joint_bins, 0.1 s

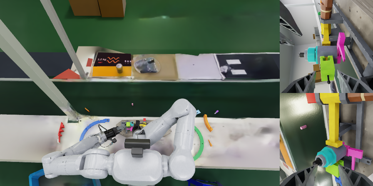R joints 6 -78 -38 -130 -78 -36 69, 313 52 157, 63 27 -73, -77 11 -62, 26. L joints 91 -20 -37 -100 60 -12 39, 326 133 112, 53 -84 -14, 1 17 -99, 28. Camera -124 -32 1317, 53 4 -85, 3 -100 -2

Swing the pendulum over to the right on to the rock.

127 127 126 128 129 128 133 77 129 129 128 128 128 128 130 83
